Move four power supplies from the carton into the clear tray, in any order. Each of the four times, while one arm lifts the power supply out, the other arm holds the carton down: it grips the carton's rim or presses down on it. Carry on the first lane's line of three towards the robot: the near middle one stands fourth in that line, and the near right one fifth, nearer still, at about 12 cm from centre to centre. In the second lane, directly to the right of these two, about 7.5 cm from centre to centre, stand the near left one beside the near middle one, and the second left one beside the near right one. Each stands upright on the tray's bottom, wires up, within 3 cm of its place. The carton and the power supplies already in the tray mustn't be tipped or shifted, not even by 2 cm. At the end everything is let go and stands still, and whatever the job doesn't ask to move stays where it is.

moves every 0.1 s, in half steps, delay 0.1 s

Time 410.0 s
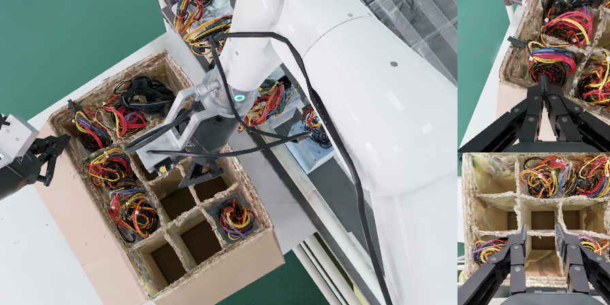C578 R478730289466590472448507585035e537615279 L427754310542573554579500439000e402671207

R442522486496502503500 L497504496
R430526476494502504500 L497504496
R454516485 L497504496
R457518484 L497506496
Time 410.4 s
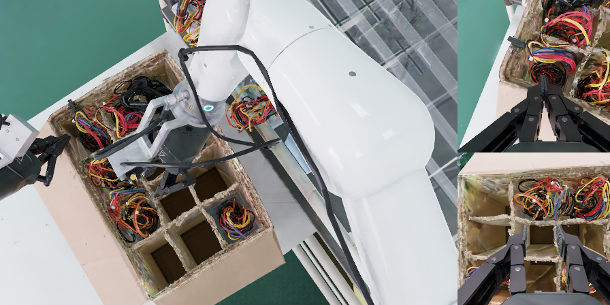C578 R467735285464588469449509585035e530622279 L427754310542573554579500439000e402671207

R453524487499500502500 L497504496
R450526483 L497504496
R467518491497500501500 L497504496
R476518495 L497504496
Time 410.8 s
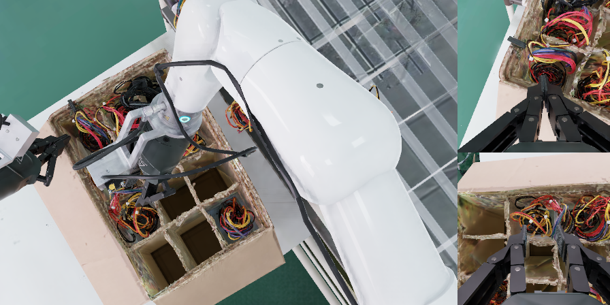C578 R459739282464588468449510585035e526627279 L427754310542573554579500439000e402671207

R484522497 L497504496
R486520498 L497504496
R487514500e498502499 L497504496
R488514501e498500499 L497506496
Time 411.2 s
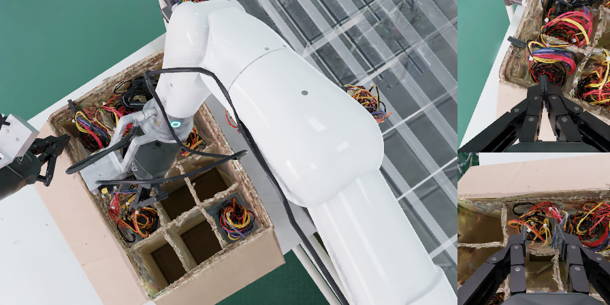C578 R456743281463587467449511585035e523631279 L427754310542573554579500439000e402671207

R493512501 L497504496
R494514504 L497504496
R496514505 L497504496
R497514505e502500501 L497504496
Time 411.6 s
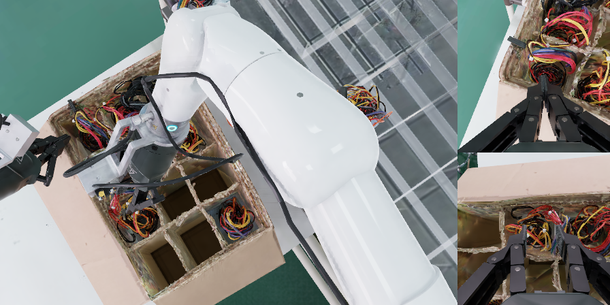C578 R455745280463587467449511585035e523633279 L427754310542573554579500439000e402671207

R497508505 L497504496
R497502505 L497504496
R499500506 L497504496
R499500506 L497504496
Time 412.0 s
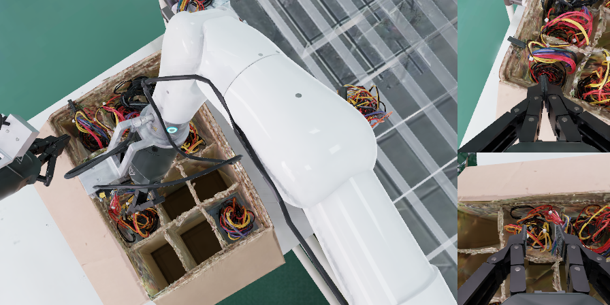C578 R455746280464587467449511585035e523634279 L427754310542573554579500439000e402671207

R499500506 L497506496
R498500508 L497506496
R498500508 L497504496
R498500508 L497504496
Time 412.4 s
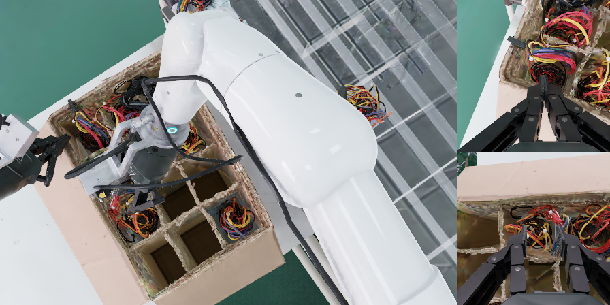C578 R455746280464587467449511585035e523633279 L427754310542573554579500439000e402671207

R499500506 L497504496
R499500506 L497504496
R497500505 L497504496
R497500505 L497504496
L497504496
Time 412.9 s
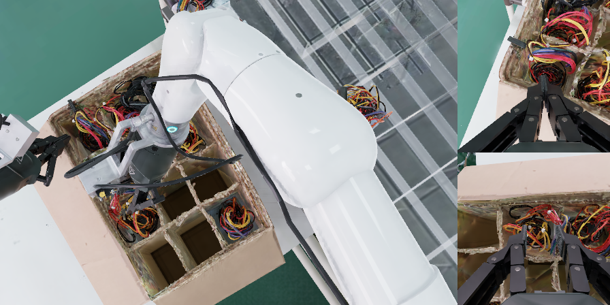C578 R455746280464587467449510585035e523634279 L427754310542573554579500439000e402671207

L497504496
R498504504 L497504496
R497508501 L497504496
R496518498 L497504496
R494526495 L497506496
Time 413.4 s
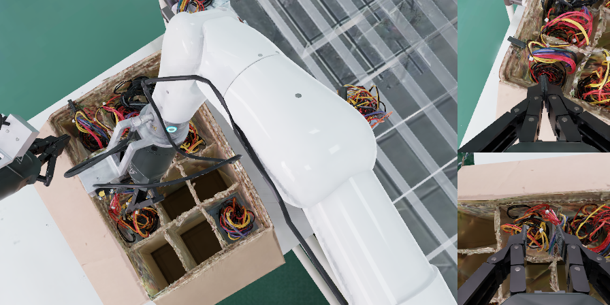C578 R455748281463587468449510585035e522635279 L427754310542573554579500439000e402671207

R492532494 L497504496
R491532496 L497504496
R495532491 L497504496
R499528488 L497504496
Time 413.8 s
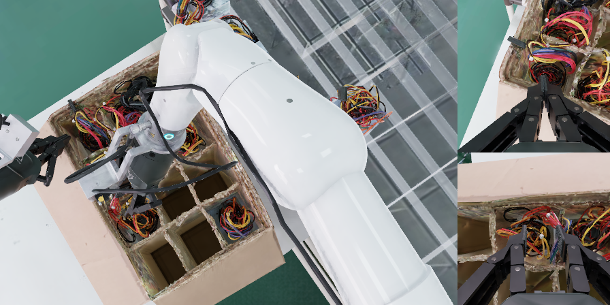C578 R453754279463587468449510585035e521638279 L427754310542573554579500439000e402671207

R501518489 L497504496
R498514495 L497504496
R495514497 L497504496
R495516497 L497504496
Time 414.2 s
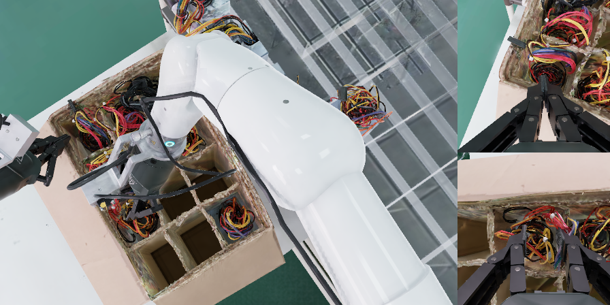C578 R453758278464587468449510585035e521639279 L427754310542573554579500439000e402671207

R494512499 L497504496
R496510500 L497504496
R495510502 L497506496
R496506505502500501465 L497504496
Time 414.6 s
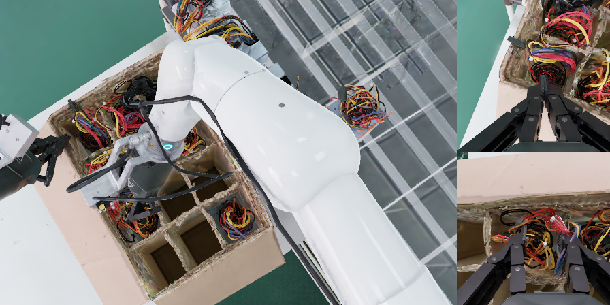C578 R452760278463587468449510585035e520642279 L427754310542573554579500439000e402671207

R497504505500500500465 L497504496
R499500506500500500477 L497504496
R501500503500500500481 L497504496
R499500502500500500481 L497504496
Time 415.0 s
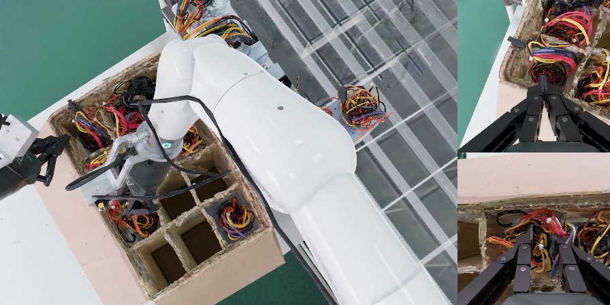C578 R452760278463587468449510585021e520644279 L427754310542573554579500439000e402671207

R499500502500500500481 L497504496
L497504496
L497504496
L497504496
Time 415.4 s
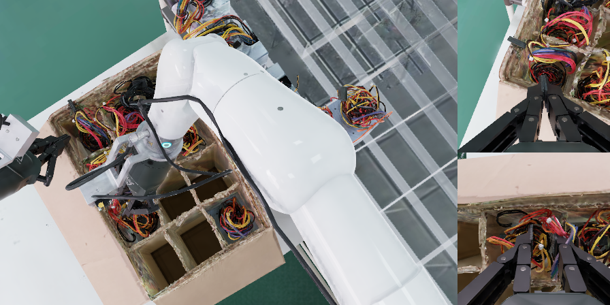C578 R452760278463587467449510585021e520644279 L427754310542573554579500439000e402671207

L497504496
L497504496
L497504496
L497504496
L497504496
L497504496
R499498502 L497504496
R496494503 L497504496
R494490504 L497504496
R490486502501500503490 L497504496
R487482500e500486500 L497504496
R482478500 L497504496
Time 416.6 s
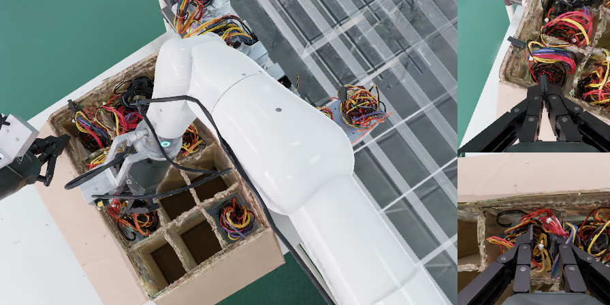C578 R452760279464588468449510585021e519644279 L427754310542573554579500439000e402671207

R481474502 L497504496
R479472503 L497504496
R482468505 L497504496
R485466504502500505490e506472501 L497504496
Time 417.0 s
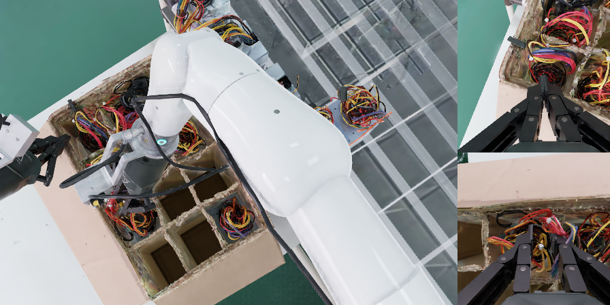C578 R451756278464587467449511585021e519642278 L427754310542573554579500439000e402671207

R487458505502500505490e510464502 L497506496
R486456507 L497504496
R488452507 L497504496
R489446506 L497506496
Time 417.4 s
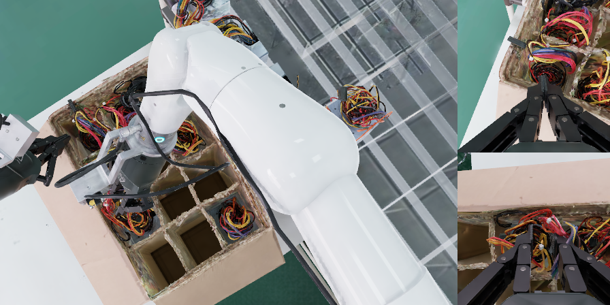C578 R451750278464587468448510585021e520637278 L427754310542573554579500439000e402671207

R489436506 L497506496
R487432505 L497504496
R487424505 L497504496
R488418503499502506490 L497506496
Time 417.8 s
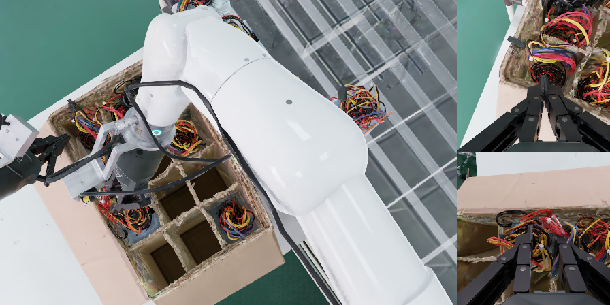C578 R451741279464588468448510585021e520631277 L427754310542573554579500439000e402671207

R486414502499502506490 L498506495
R486412502 L498504495
R488412501 L498504495
R487412499 L498504495
